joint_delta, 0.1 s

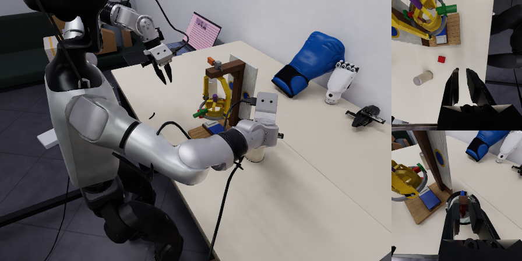R joints -62 -60 46 28 55 20 42, 412 -152 137, 57 65 -50, 76 -66 1, 16. L joints -133 86 -111 -32 -58 41 -47, 249 125 186, 20 -31 -93, -98 0 -21, 14. Camera -11 -546 585, 36 67 -65, 88 -48 -1

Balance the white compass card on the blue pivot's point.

R502499500496501502497484 L500500500500500500500501
